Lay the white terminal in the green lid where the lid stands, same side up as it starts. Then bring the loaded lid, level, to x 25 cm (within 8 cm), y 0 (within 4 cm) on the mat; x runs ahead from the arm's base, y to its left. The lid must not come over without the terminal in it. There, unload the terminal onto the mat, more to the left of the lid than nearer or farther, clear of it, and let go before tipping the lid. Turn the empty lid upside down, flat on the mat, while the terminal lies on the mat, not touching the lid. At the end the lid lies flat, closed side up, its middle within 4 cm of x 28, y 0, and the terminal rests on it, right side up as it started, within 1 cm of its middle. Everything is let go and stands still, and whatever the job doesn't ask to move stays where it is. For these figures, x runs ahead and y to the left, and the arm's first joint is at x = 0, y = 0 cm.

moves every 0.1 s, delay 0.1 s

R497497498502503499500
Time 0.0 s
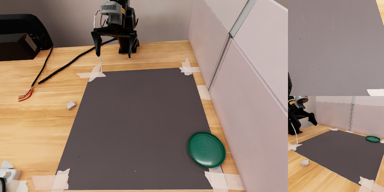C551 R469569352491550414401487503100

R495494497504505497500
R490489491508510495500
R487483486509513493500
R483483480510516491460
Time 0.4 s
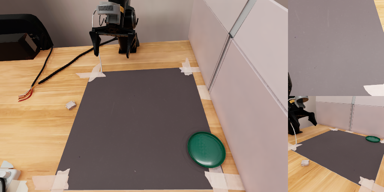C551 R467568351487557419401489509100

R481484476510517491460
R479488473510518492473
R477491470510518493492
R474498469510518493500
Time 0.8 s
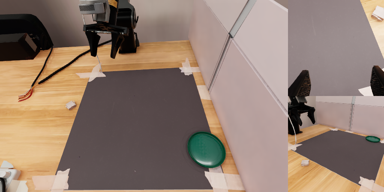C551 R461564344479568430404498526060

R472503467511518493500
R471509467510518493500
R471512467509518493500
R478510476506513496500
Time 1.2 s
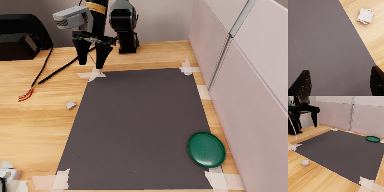C551 R453566334473579445411501546059

R478514478506512496500
R476518477507513496500
R477517479506512497500
R478518481506511497500
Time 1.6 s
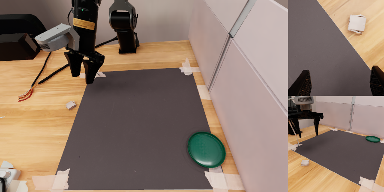C551 R446572327471585457419502558059

R480518485505509498500
R481517487505508498500
R484514489504507499500
R487511490503506499500
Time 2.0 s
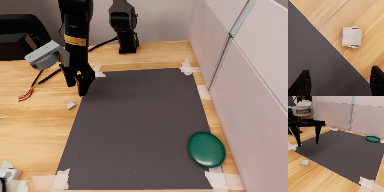C551 R441578323470589465425501567059

R489509493502505499500
R490508495502504500500
R491507496502503500500
R491506495502503500500
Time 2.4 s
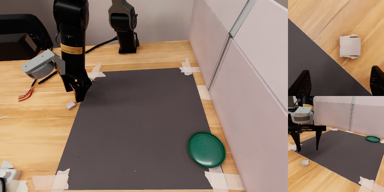C551 R438582321469590469429500570059

R491506495502503500500
R491506495502503500500
R493504497
R494502498
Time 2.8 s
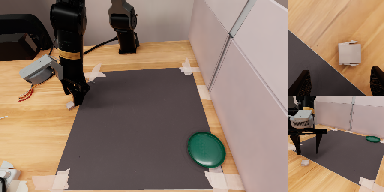C551 R437584320469591471431499572059

R496501499
R496500499
R496500499
R496500499
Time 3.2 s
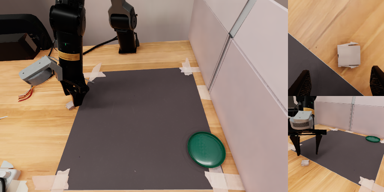C551 R436584320469591472431499573059

R497500499
hold
hold
hold
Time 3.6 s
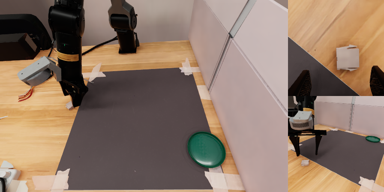C551 R436584319468591472431498573059

hold
R498502500
R495503500
R495503499
R495504498
R495504497
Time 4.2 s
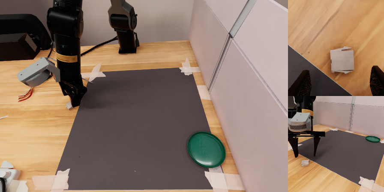C551 R434586320468591474433498574059

R496503496
R496503496
R495504496
R496503496
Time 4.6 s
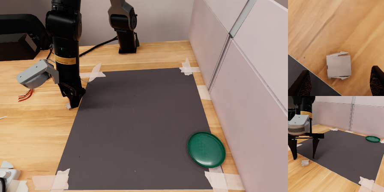C551 R432587320468591474433498574059

R498504496
R499505496
R500507497
R501508497
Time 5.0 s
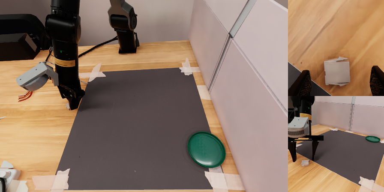C551 R431589320468591474432497573059

R501508499
R502509500
R503510501
R503510501
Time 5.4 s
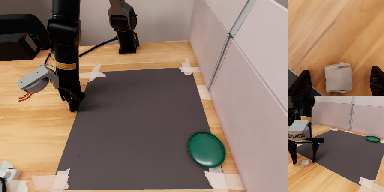C551 R431591319468591473432498573059

R503510501
R503510501
R504512502
R504514504
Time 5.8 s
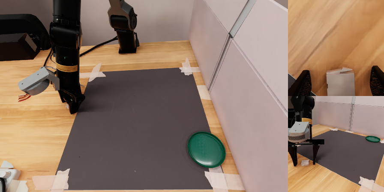C551 R430592318467590471432499573059

R500500500500500500500
R500500500
R501502501
R501502501
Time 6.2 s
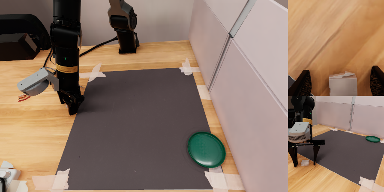C551 R430592317467589470432499573059

R501502501
R502502501
R504501505501500498500
R507501509502500497500
R507501509502500497500
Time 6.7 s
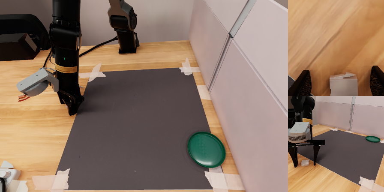C551 R430592317467589470432499573059

R506501508
R504501506501501499460
R503501505501501499460
R503501504501501499468
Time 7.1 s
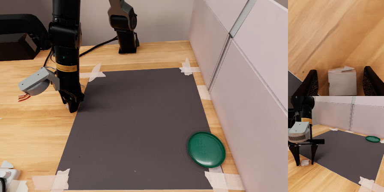C551 R431592318468590471432499573035

R503501504501500499487
R503501503500500500488
R502501503500500500488
R503491501
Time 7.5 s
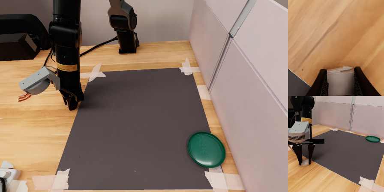C551 R431592319469591471432500574025

R503480500
R515474494500495500490
R526472486499491500490
R522479485498491500490
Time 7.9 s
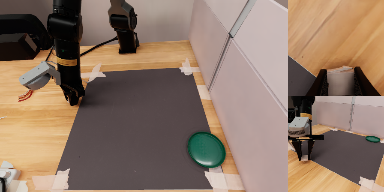C551 R434588320470592474431498573025

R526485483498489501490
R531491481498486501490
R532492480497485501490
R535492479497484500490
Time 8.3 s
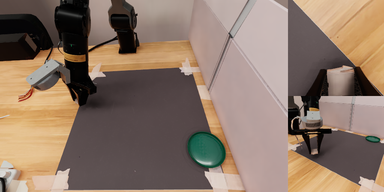C551 R444585317473592470422498563025

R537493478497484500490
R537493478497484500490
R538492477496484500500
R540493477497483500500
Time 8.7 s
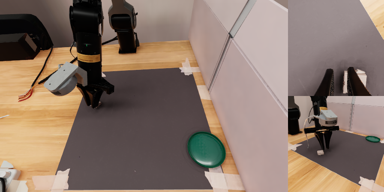C551 R455584312479592466413498549013

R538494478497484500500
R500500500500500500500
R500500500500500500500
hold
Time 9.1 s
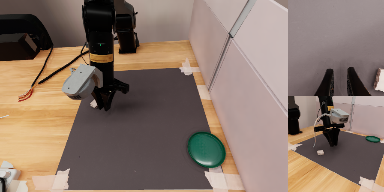C551 R463584309484592464408499539013

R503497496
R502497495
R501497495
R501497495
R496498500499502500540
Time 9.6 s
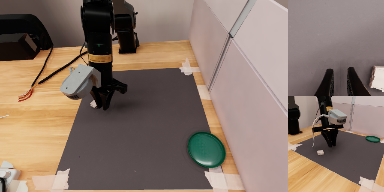C551 R463584310483592465408498540013

R490499506500505499540
R486500511501508498531
R483501514502509498512
R485501514502509498500
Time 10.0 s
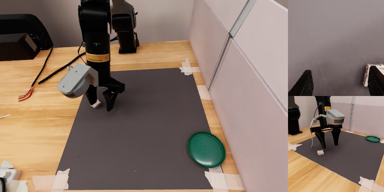C551 R461584312483593466410499543056

R487501512502507499500
R490500510501506499500
R491500508501505499500
R492500507500505499500
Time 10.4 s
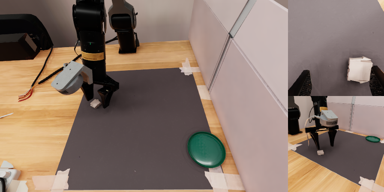C551 R457585316482594470413499549058

R492500507500505499500
R492500507501505499500
R493500506500505499500
R495500504500504499500
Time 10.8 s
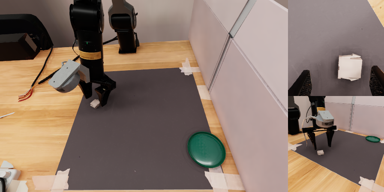C551 R455585318481594472415499552058

R497499502
R498499501
R498499500
R498499500
R498499500
R498499500
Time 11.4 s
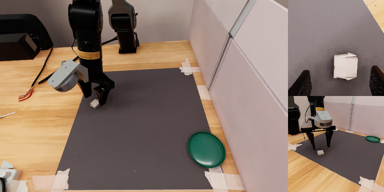C551 R454585319481594472416499554058

hold
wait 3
R499504500
R498509500500501500500
R497511500500502500500
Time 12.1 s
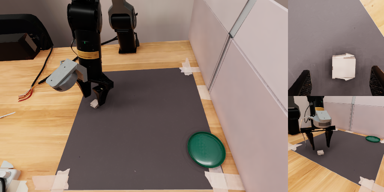C551 R454585319481594472417500556058

R498511500
R498511499
R499512499
R499512499
